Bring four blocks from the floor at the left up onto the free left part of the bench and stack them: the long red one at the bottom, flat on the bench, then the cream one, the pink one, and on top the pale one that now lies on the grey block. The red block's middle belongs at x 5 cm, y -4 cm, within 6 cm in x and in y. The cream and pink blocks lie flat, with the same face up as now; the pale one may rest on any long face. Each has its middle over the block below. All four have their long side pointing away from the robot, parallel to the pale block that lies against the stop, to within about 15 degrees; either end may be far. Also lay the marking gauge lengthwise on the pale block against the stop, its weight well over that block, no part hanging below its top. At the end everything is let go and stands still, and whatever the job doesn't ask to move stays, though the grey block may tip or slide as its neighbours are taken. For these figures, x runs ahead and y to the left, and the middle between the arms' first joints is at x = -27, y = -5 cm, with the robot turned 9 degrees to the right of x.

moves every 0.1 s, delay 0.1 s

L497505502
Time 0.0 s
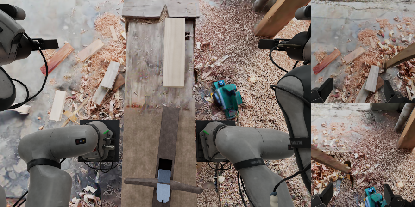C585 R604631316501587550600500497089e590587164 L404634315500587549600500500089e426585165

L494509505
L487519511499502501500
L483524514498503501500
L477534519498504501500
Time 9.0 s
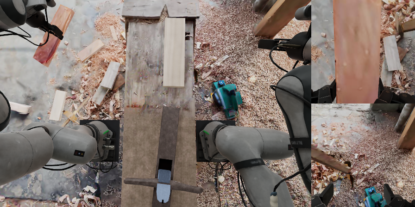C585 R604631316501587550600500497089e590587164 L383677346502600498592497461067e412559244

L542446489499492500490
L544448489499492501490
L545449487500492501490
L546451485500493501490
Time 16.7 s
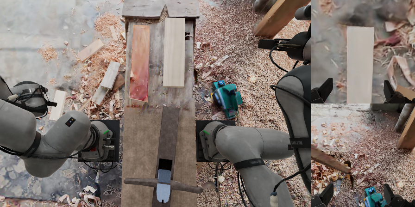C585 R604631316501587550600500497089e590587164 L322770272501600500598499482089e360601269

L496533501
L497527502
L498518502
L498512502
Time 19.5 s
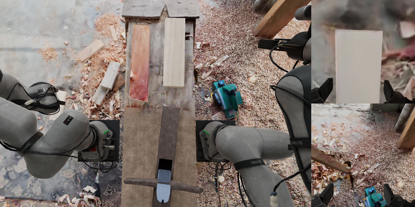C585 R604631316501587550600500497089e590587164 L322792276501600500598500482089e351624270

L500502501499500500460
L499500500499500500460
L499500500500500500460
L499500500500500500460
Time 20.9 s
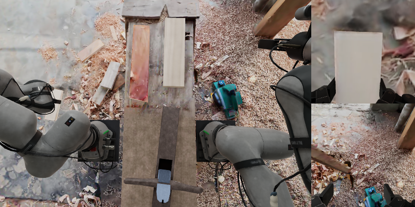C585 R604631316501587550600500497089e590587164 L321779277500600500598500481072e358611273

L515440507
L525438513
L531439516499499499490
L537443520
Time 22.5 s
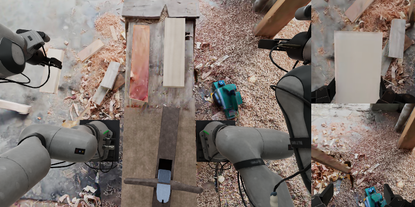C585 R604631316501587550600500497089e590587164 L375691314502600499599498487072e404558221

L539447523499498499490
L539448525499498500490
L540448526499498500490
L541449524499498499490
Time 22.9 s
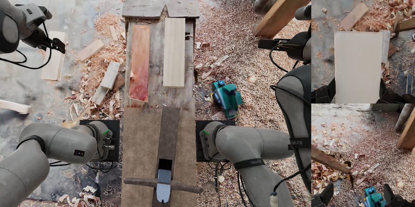C585 R604631316501587550600500497089e590587164 L391669325502600499599498489072e405559216

L541449521
L544450519499498499490
L547451518
L551455513499498500490
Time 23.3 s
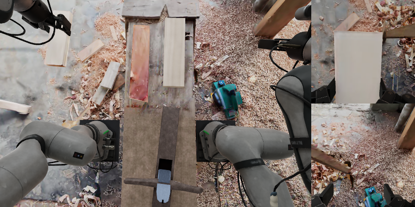C585 R604631316501587550600500497089e590587164 L409649334503600499600497491072e407558217

L552457509
L557462500499498499490
L559466495
L561475485
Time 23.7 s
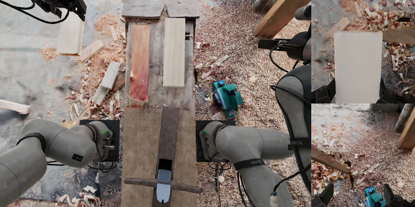C585 R604631316501587550600500497089e590587164 L431632336504600498600496494072e409558220

L562481479
L561490470500499500490
L558495466
L553499465
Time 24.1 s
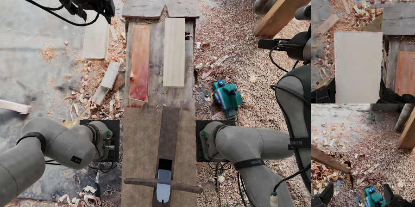C585 R604631316501587550600500497089e590587164 L457625327503600498600496494072e411558219

L550500467
L544502472
L541505473
L532514479e507500494
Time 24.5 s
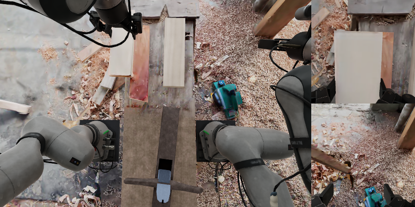C585 R604631316501587550600500497089e590587164 L477626314503600498600497494072e412558215

L527520483e507500495
L516526491
L510526495
L505522498
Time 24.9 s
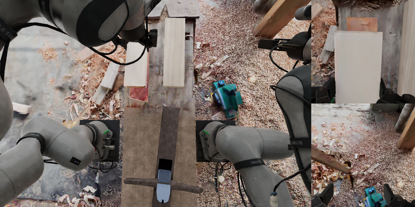C585 R604631316501587550600500497089e590587164 L486634308503600498600497494072e414558214

L504518499
L503511499
L501508500
L502503500
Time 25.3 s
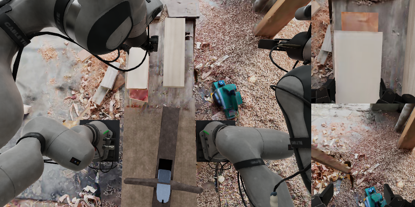C585 R604631316501587550600500497089e590587164 L487641308503600498600497494072e414558215

hold
hold
hold
hold
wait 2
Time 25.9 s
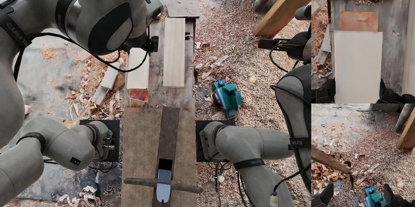C585 R604631316501587550600500497089e590587164 L487641308504600498600496494072e414558215

hold
L500500500500499500518
L500499500500499500518
L500499500500500500518
L499500500500500500512
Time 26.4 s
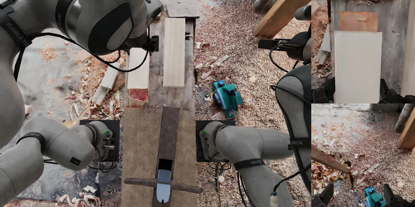C585 R604631316501587550600500497089e590587164 L487641308504600498600496495082e414558215

L499495499
L499489500
L499475500
L497466500
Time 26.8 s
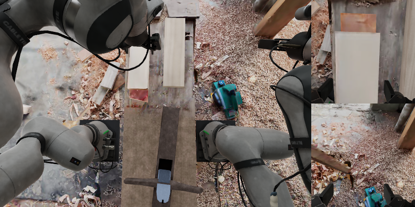C585 R604631316501587550600500497089e590587164 L488638308504600498600496495090e414558215

L490463503
L483466507
L470479515
L462488519
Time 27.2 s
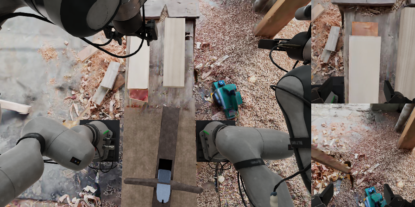C585 R604631316501587550600500497089e590587164 L483624310504600498600496495090e413558214

L450497525500502500500
L444499528500504500500
L439501530500505500500
L440502531500506500500
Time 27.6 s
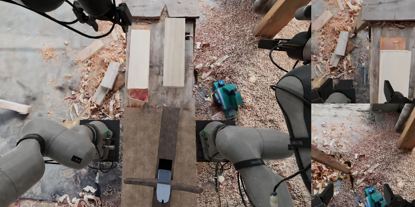C585 R604631316501587550600500497089e590587164 L462623321504600498600495492090e411558215

L443511532500507501500
L444519533500507501500
L449531532501508501500
L451536531501509500500
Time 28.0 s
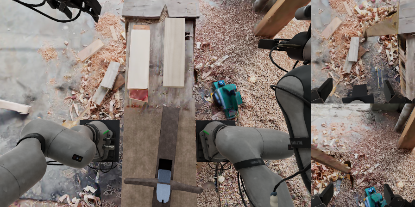C585 R604631316501587550600500497089e590587164 L438628333504600497598496482090e411558220

L457544528501509500500
L460548528501509500500
L465552526501509501500
L466554524501509501500
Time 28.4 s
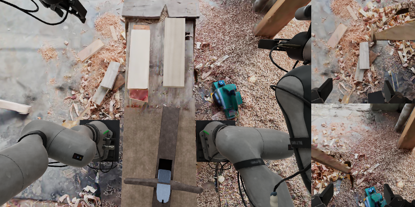C585 R604631316501587550600500497089e590587164 L420647344503600498595496469090e412557229

L470556523501510500500
L472558522501510500500
L475559521501510500500
L477560521501510500500
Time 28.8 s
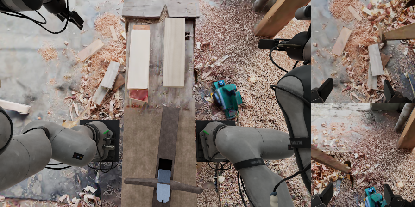C585 R604631316501587550600500497089e590587164 L407670353502600498590497455090e416559244

L478561520501509499500
L477561520501509500500
L478560521501509500500
L479560522500509500500
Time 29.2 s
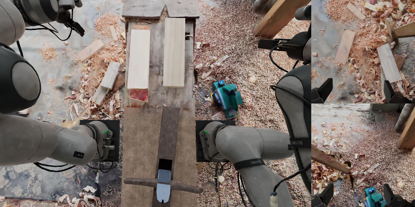C585 R604631316501587550600500497089e590587164 L398696361501600498582498443090e420566264

L478560522500509499500
L478560522501508500500e489536546
L479560521501507500500e484539542
L479560520501507500500
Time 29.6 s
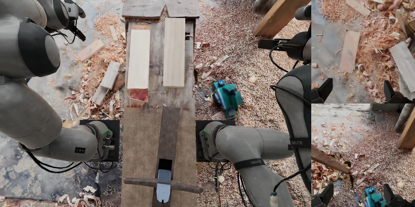C585 R604631316501587550600500497089e590587164 L388722368501600498575498434090e419581283

L480561520501507500500
L483563519501506499500
L486564515501505499500
L487563514501504500500
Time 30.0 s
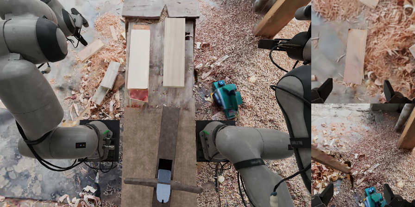C585 R604631316501587550600500497089e590587164 L381748374501600499568498427090e413599298

L491558511
L495554510
L497545507
L497539505
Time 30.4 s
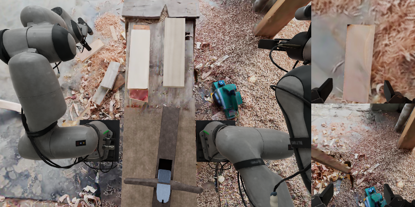C585 R604631316501587550600500497089e590587164 L377772377500600499566499425090e409619305

L498530504
L499525504
L500516503
L500510502
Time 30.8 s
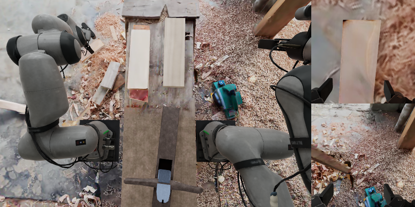C585 R604631316501587550600500497089e590587164 L377785378500600499566499425090e407631307

L500503502e494504499
L499500502e494501499
L498500501
hold
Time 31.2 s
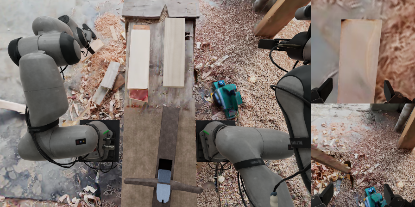C585 R604631316501587550600500497089e590587164 L377786378501600499566499425090e406633307

hold
hold
hold
hold
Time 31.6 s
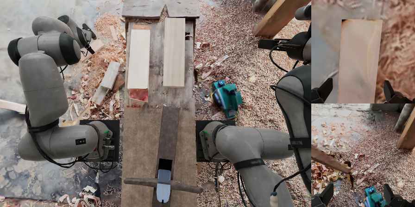C585 R604631316501587550600500497089e590587164 L377786378501600499566499425090e405634307

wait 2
L500503501500501500500
L499505502500502500500
L499506502
L500507501500502499500
L501507501499503499500
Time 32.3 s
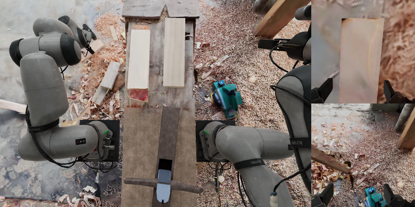C585 R604631316501587550600500497089e590587164 L376788379500600500565500424090e405635307

L501507501
L500507501
L500507501
L500507501
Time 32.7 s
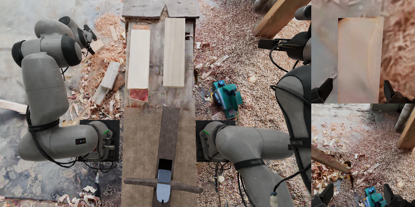C585 R604631316501587550600500497089e590587164 L376791379501600499563499423090e404638307

L501507501
L501506500
L501503500500501500460
L501501501500501500460
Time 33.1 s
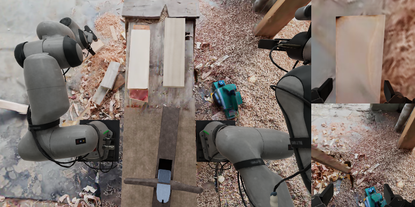C585 R604631316501587550600500497089e590587164 L376793379501600499563499422089e404640307

L500500501500500500460
L501500500500500500460
L501500500500500500460
L501500500500500500460
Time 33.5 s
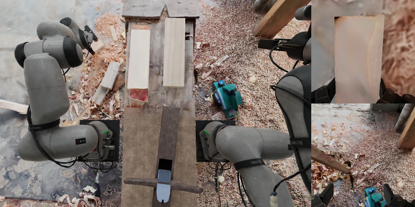C585 R604631316501587550600500497089e590587164 L376793379500600499563499422072e404640307

L500500500500500500460
hold
L500494500
L500489500
L500477500
L500470499
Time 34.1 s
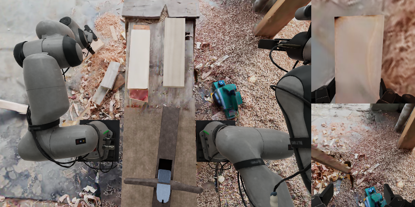C585 R604631316501587550600500497089e590587164 L376791380500600499563499422072e405638307

L500460497
L501454496
L503444494500499499490
L507438492500498499490
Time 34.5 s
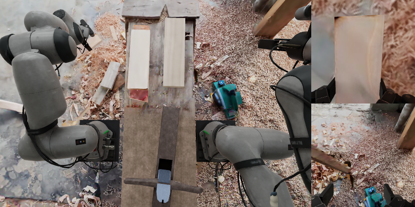C585 R604631316501587550600500497089e590587164 L377774380501600499563499422072e406623305

L511433487499496500490
L515432485499494500490
L519433482499493500490
L520435480500493500490
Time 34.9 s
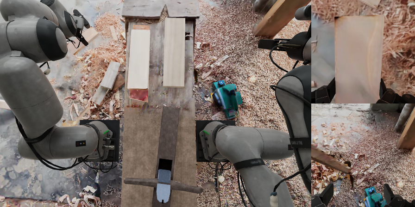C585 R604631316501587550600500497089e590587164 L382747376501600499568498427072e411600297

L520436478499493500490
L521436479499492500490e509452458
L520435479499491500490e506456455
L518435479499491501490
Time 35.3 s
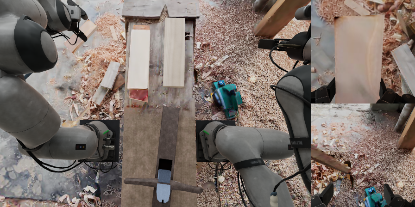C585 R604631316501587550600500497089e590587164 L391721369502600499576498435072e417580282

L520436478499491500490
L522436480499490500490
L519436480499490500490
L519436479499490501490
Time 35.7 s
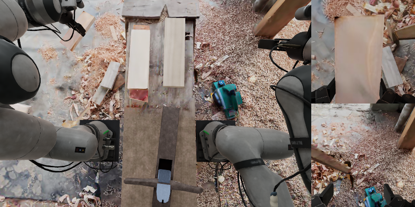C585 R604631316501587550600500497089e590587164 L400695361503600498584497446072e418566263

L520436480499490501490
L520436480499489500490
L520437479499489500490
L522437479499490500490
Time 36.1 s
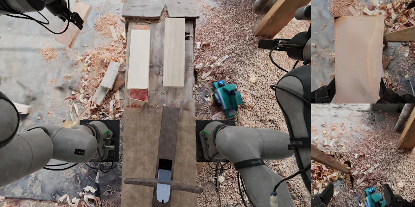C585 R604631316501587550600500497089e590587164 L409668353503600498592496460072e416559244

L526439478499491501490
L528440477499490501490
L531444474499490501490
L535447472500491500490
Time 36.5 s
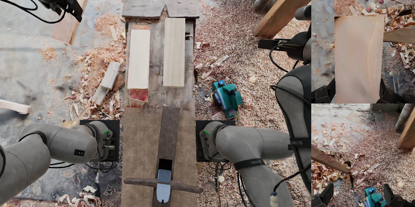C585 R604631316501587550600500497089e590587164 L421643345504600497596496474072e414557229

L540454469500492500490
L544458467499492500490
L549468465499492500490
L552474465500493500490
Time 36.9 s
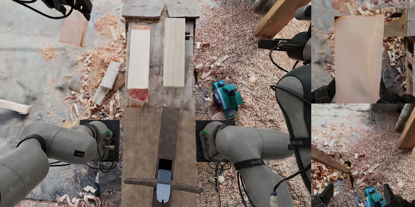C585 R604631316501587550600500497089e590587164 L438625332504600497599496486072e414558217

L555487463500494500490
L555494462500494500490
L552499465500496500490
L549499468
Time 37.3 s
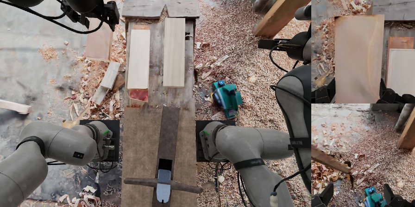C585 R604631316501587550600500497089e590587164 L462619317504600497600496494072e414559210

L544501472
L540504474
L532513480
L525520483
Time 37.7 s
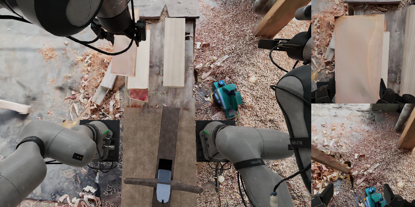C585 R604631316501587550600500497089e590587164 L480621306504600497600496494072e415559208

L515526490
L509526494
L503521498
L502517498
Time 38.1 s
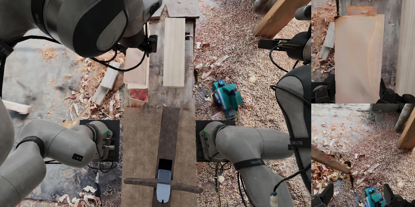C585 R604631316501587550600500497089e590587164 L486631302504600497600496495072e415559207

L501510499
L500507500
L499502500
hold
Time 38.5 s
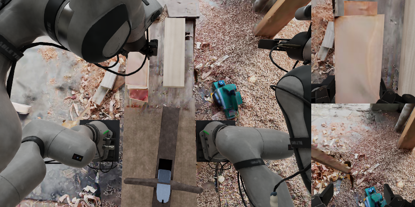C585 R604631316501587550600500497089e590587164 L486636302504600497600496495072e415559207

hold
hold
hold
L500499500500499500517
L500500500500499500518
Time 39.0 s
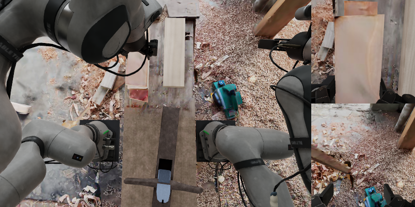C585 R604631316501587550600500497089e590587164 L486635302504600498600496495072e415559206

L500500500500500500518
L500500500500500500512
L500494500
L500488500
